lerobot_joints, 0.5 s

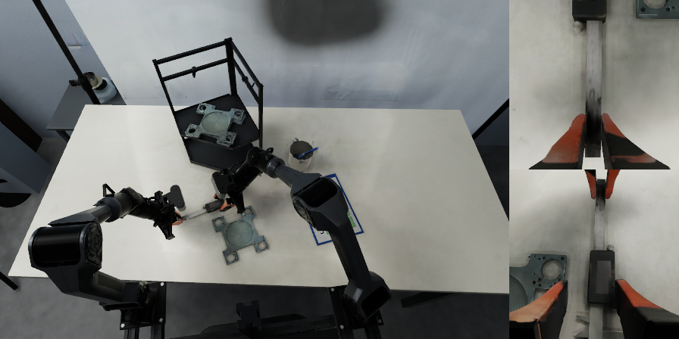R joints 30 136 -97 48 60 -106, 304 97 35, -28 58 -77, 91 40 -2, 47. L joints 1 92 -33 -37 32 102, 253 238 16, 14 -33 -93, -92 -39 0, 14. Camera -102 -38 920, 52 2 -86, 2 -100 -2
{"right_j1.pos": 29.7, "right_j2.pos": 136.3, "right_j3.pos": -97.2, "right_j4.pos": 48.3, "right_j5.pos": 59.6, "right_j6.pos": -105.7, "right_grip.pos": 47, "left_j1.pos": 1.1, "left_j2.pos": 91.7, "left_j3.pos": -32.8, "left_j4.pos": -36.5, "left_j5.pos": 31.6, "left_j6.pos": 101.8, "left_grip.pos": 14}

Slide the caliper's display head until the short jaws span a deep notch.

{"right_j1.pos": 30.7, "right_j2.pos": 138.5, "right_j3.pos": -99.3, "right_j4.pos": 48.7, "right_j5.pos": 57.9, "right_j6.pos": -104.1, "right_grip.pos": 47, "left_j1.pos": 1.0, "left_j2.pos": 91.7, "left_j3.pos": -32.8, "left_j4.pos": -36.4, "left_j5.pos": 31.6, "left_j6.pos": 101.6, "left_grip.pos": 0}
